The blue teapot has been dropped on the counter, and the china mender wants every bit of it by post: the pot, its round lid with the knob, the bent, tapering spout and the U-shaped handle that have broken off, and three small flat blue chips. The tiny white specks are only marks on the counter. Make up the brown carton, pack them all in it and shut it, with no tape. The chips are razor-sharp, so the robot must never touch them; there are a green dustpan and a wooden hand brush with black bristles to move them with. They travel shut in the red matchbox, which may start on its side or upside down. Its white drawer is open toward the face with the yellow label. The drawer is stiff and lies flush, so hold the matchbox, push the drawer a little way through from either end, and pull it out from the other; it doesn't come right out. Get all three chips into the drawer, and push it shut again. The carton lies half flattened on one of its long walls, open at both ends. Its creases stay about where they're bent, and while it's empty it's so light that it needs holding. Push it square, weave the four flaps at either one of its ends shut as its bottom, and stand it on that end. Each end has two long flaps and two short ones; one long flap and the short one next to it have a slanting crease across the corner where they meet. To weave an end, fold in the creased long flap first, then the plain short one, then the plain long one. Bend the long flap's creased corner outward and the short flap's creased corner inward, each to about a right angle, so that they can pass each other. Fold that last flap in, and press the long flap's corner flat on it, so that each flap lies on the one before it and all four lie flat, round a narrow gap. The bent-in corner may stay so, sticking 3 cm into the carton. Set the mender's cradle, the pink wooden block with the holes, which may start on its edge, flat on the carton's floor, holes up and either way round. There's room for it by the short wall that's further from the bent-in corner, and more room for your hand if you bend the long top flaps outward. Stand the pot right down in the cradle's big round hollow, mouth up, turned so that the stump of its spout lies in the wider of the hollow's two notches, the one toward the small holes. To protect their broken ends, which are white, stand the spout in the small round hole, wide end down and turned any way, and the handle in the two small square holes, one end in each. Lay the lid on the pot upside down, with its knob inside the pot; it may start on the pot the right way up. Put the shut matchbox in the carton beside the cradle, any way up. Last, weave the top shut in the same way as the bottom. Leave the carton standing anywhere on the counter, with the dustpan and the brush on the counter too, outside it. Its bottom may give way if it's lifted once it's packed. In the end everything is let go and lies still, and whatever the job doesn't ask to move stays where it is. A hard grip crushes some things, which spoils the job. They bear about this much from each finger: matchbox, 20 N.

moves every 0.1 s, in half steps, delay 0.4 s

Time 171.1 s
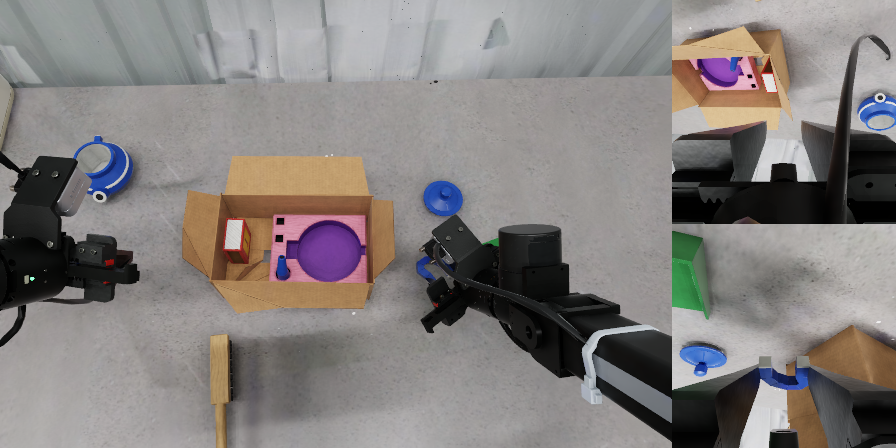C567 R543660301459577548421496439040 L448621296530587539405524520032

R386440523534460545490 L618494538472518470500
R368462536533468539490 L616498538470520468500
R361476542529474536490 L597522525479514479500
R363476544527476536490 L581542511487506490500
R363474544527476536490 L546530504494502497500
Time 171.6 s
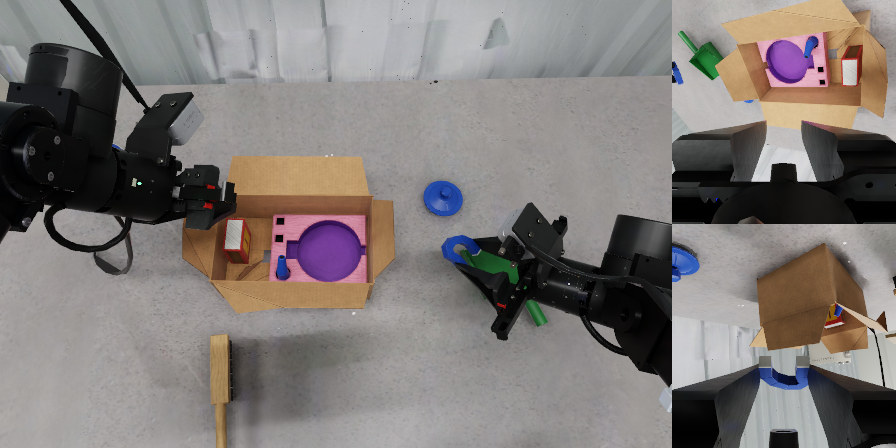C567 R538638302423545546445491417039 L476618309553583518416548526032

R363474542530476534490 L518514504
R415474529521488523490 L500506500
R468478512511496512490 L498506502
R497484506505500505490 L500506500
R498492502 L500504500
